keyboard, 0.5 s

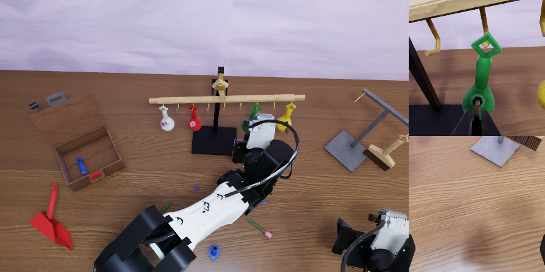R 360 665 131, 16 63 76, 98 0 -21, 96. L 136 666 375, 6 36 93, 100 2 -7, 10. Camera 849, 2 88 47, 100 -2 0

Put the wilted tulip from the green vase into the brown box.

L> d1 r6 s3 x6
